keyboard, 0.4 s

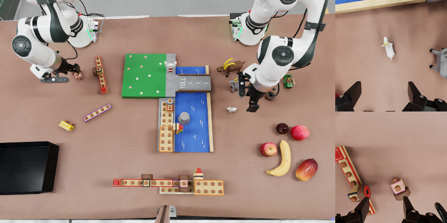R -512 906 540, 0 96 27, -100 1 -3, 60. L 379 915 363, 4 100 -8, 12 7 99, 80. Camera 1047, -2 94 33, 100 2 0

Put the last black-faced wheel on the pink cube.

R> a7 f20 w13 i1 q10 L> d48 f7 w19 i1 q11 x1
